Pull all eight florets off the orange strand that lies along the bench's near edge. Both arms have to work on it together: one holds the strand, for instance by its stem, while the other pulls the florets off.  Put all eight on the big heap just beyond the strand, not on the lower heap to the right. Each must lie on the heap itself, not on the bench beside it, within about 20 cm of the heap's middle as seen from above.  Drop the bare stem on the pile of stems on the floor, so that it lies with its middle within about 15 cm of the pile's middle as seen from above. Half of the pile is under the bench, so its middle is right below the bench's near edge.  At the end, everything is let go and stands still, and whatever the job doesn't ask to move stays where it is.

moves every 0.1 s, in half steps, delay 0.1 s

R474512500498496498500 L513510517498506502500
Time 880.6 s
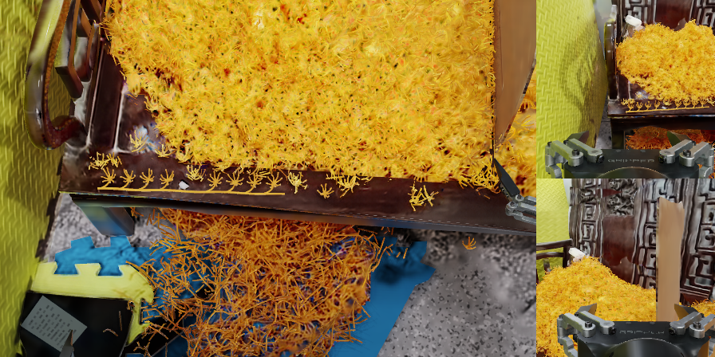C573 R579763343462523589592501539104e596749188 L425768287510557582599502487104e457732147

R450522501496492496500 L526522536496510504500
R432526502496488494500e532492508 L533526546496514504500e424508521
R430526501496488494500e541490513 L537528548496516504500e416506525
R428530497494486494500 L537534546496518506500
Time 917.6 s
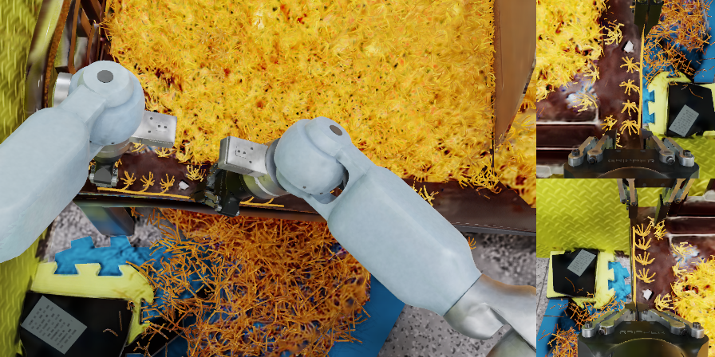C573 R468820338443582506510499600004e576756272 L436815348485599502489500401031e407705276

R504498500e511494509
hold
hold
hold
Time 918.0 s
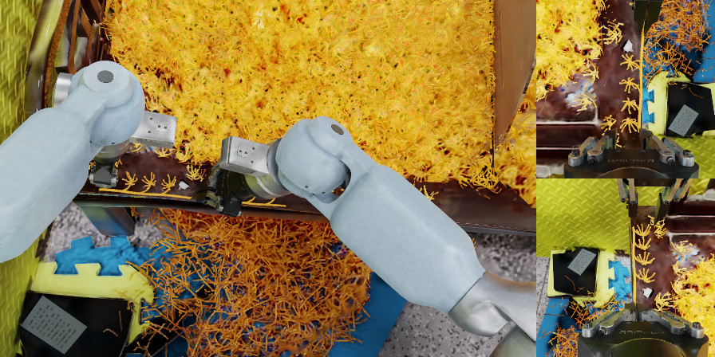C573 R469820338443582506510500600004e577755273 L435815348485599501489500401031e407705276

L502518498
L504534496
L502530494
L500516496
L498500502502498502469
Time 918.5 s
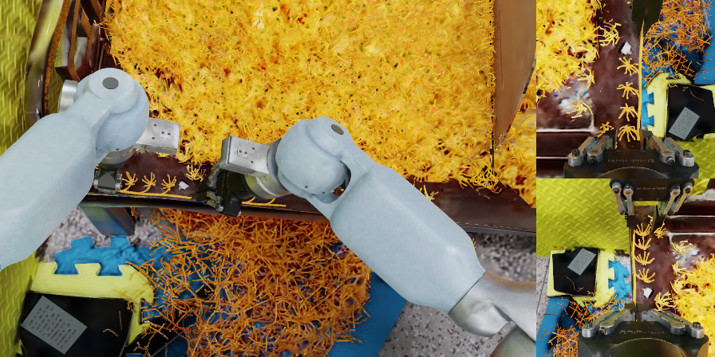C573 R469820338443582506510500600004e577755273 L436819348485599501489499401031e408707276

L498496502502498502468
L500470502502500500478
L500442500500500500481
L500456504500500500481
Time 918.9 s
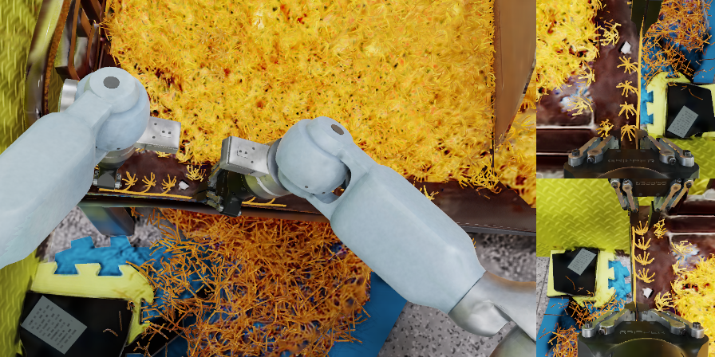C573 R469820338443582506510500600004e577755273 L436816347484599501490499401019e407706276

L504484504502502498481
hold
hold
hold
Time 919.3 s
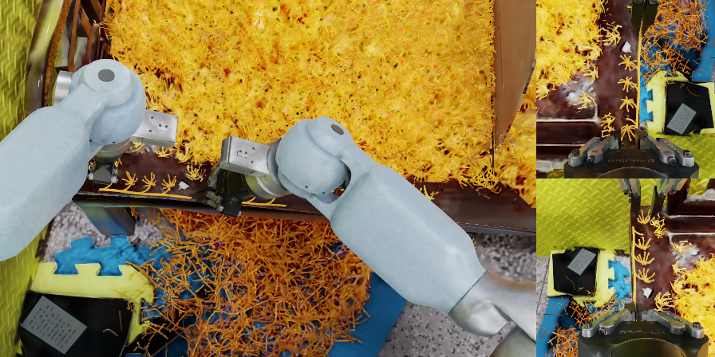C573 R469820338443582506510500600004e577755273 L436812348484599501489500401019e406703276

hold
L517484523506500494490
L529470546513500491490
L523474540510500493490
L525474540508500495490
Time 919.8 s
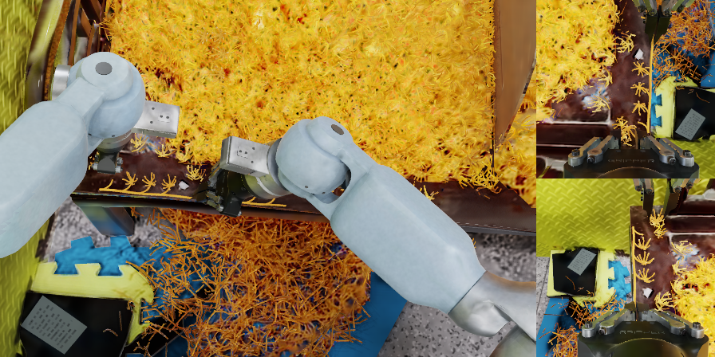C573 R469820338443582506510500600004e577755273 L439809353488599506489505401019e406703276

L533470548510500493490
L536462560513500491490
L521474541508498495490
L521478541508498495490
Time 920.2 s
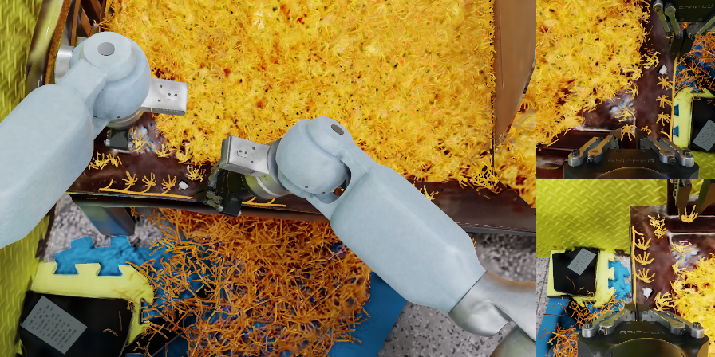C573 R469820338443582506510500600004e577755273 L445803362493599513490512401019e408702278

L529474552508500495490
L534468560510500493490
L525478544508500495490
L521482541508498495490
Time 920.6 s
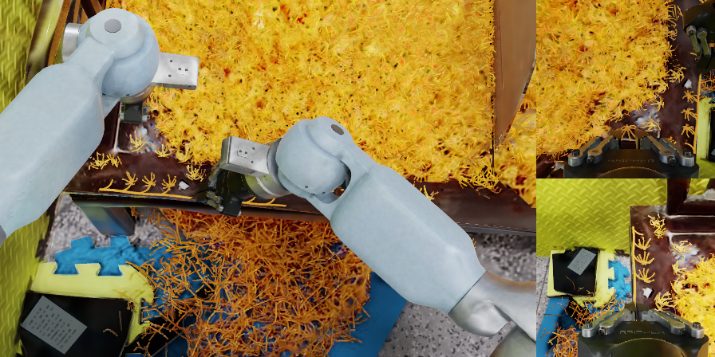C573 R469820338443582506510500600004e577755273 L451798371498598519490519402019e412702281

L529480554510498493490
L533478554511500491490
L531480554513500491490
L530480560515498489490
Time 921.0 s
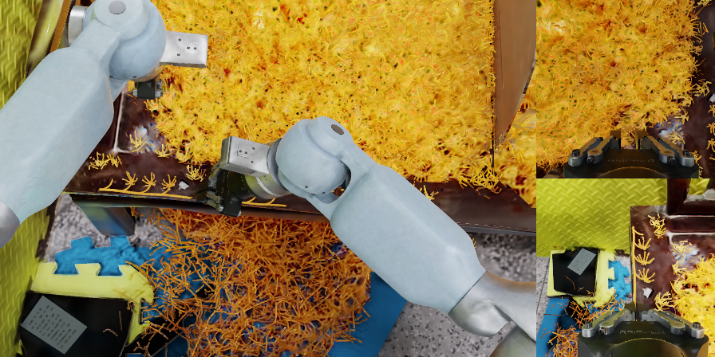C573 R469820338443582506510500600004e577755273 L457794381503596526492526404019e415703284

L524488538508500493490e514518503
L518492531510500493490e510522499
L525492540515498489490
L525506540511498491490
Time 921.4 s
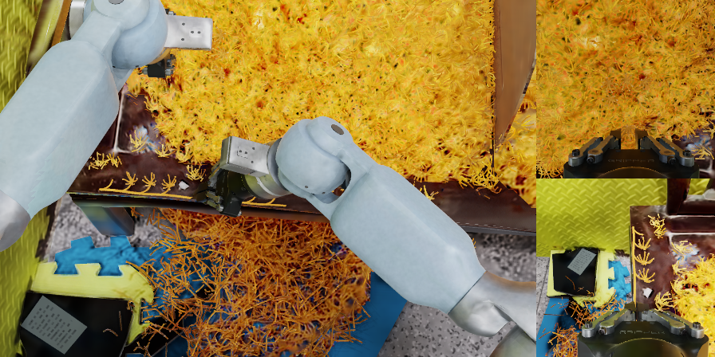C573 R469820338443582506510500600004e577755273 L462792390509593535494536407019e418706285

L524518534507500492490
L515528521
L503532512
L501524508
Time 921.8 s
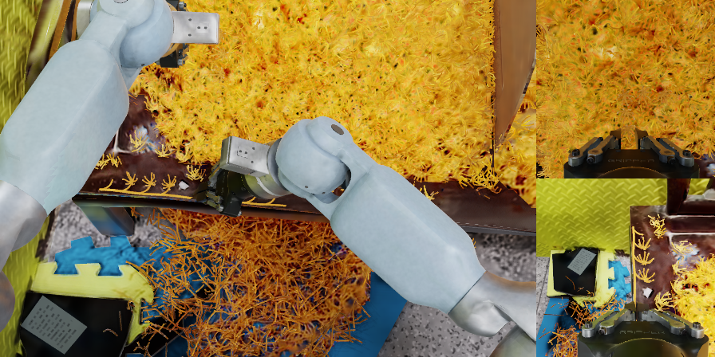C573 R469820338443582506510500600004e577755273 L467795396513591540495540409019e422709286

L502514504
L502502502500500502514
L498498498500500502509
L489474489500500500507
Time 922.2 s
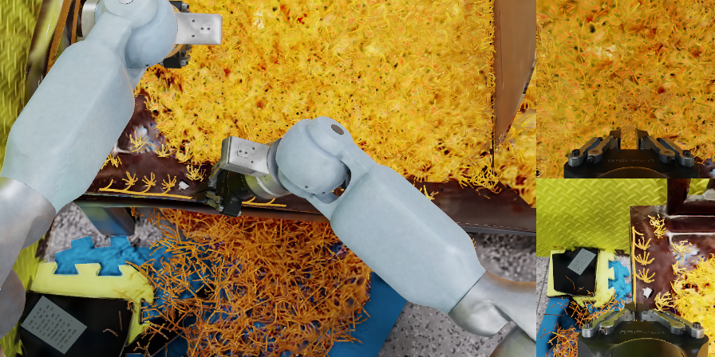C573 R469820338443582506510500600004e577755273 L467797397513591539495540409023e423709286

L481450479
L487460489
L502484498
L506500498
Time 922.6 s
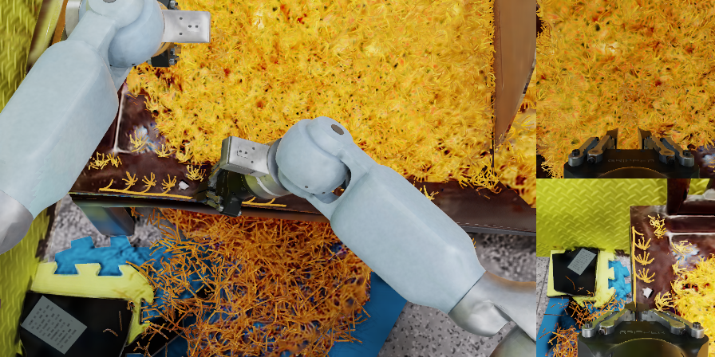C573 R469820338443582506510500600004e577755273 L464791394513591540496540409027e418707284

hold
hold
L490512473492500503505
L477524446484500507505
L480516463490500505500
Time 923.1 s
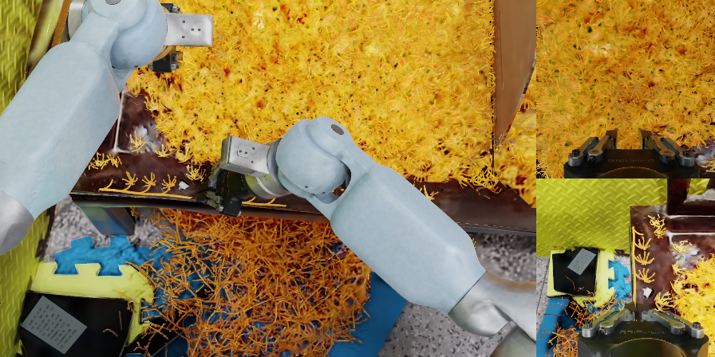C573 R469820338443582506510500600004e577755273 L464793390512593536495536407030e418707284

L478514465494500506500
L475520448490502505500
L468528436488502505500
L479518461492500503500
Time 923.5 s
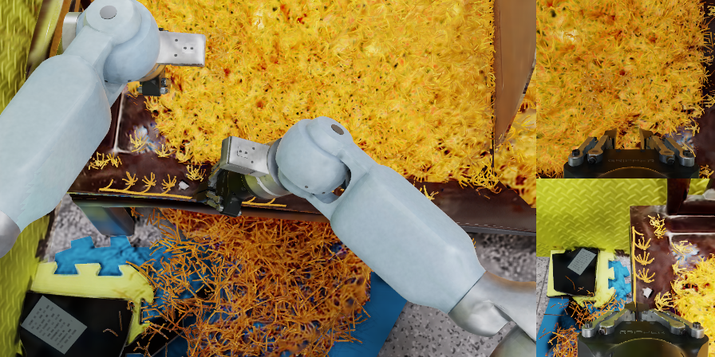C573 R469820338443582506510500600004e577755273 L459796381509595528493529405032e414707281

L483520459492500503500
L477522448490502505500
L468530436488502507500
L479518461492500503500e487514483
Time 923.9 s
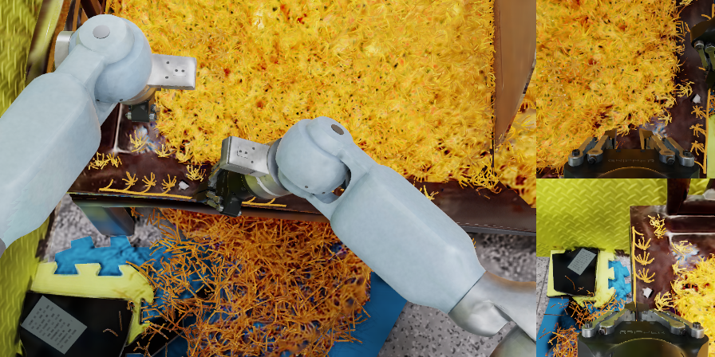C573 R469820338443582506510500600004e577755273 L455801371506598521492522403032e410707278

L482518461490500503500e491514485
L479520449488502505500
L475522450488502505500
L473524448486500507500
